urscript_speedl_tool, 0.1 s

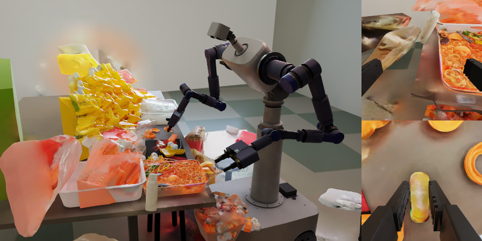R -76 820 2075, -45 88 12, 27 0 96, 18. L 181 696 1337, -88 37 -30, -32 1 95, 82. Camera 861, 0 34 94, 100 0 0

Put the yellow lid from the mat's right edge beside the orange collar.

speedl(in_tool([-0.070, 0.081, 0.022, 0.03, 0.03, 0.03]), a=5) # right
rq_move(218) # right
speedl(in_tool([0.000, 0.000, 0.000, 0.00, 0.00, 0.00]), a=5) # left
rq_move(0) # left
